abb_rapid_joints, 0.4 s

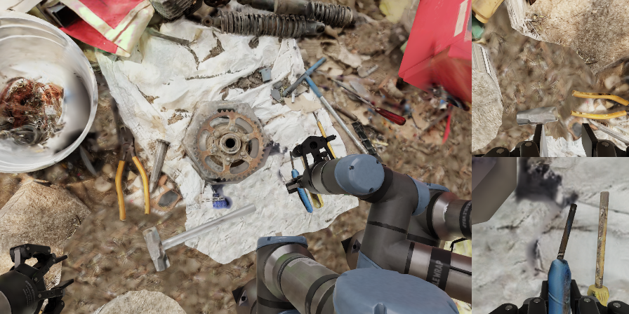R joints -38 -75 -145 -49 90 50, 286 -28 50, 1 0 -100, 2 -100 0, 23. L joints -21 -93 -95 -97 85 -16, 306 531 249, 0 -26 -96, 100 -8 2, 42. Camera 365 302 899, 5 -22 -98, -34 -92 19
T_ROB_R: MoveAbsJ [-38.2,-75.4,-145.2,-49.2,90.0,50.3], vmax, fine, tool0;
T_ROB_R: g_MoveTo 22.6;
T_ROB_L: MoveAbsJ [-21.3,-93.0,-94.7,-96.6,84.6,-15.7], vmax, fine, tool0;
T_ROB_L: g_MoveTo 41.7;

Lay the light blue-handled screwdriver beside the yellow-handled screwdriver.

T_ROB_R: MoveAbsJ [-38.1,-76.3,-145.8,-47.8,90.0,50.4], vmax, fine, tool0;
T_ROB_R: g_MoveTo 0.0;
T_ROB_L: g_MoveTo 42.1;
